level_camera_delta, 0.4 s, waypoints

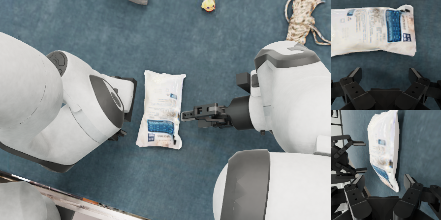R 69 956 216, -83 56 1, 56 83 -2, 70. L -99 985 236, 30 95 -3, -14 1 -99, 85. Camera 1022, 0 97 24, 100 0 0

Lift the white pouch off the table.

R498499502502499504501 L500503499501501500500
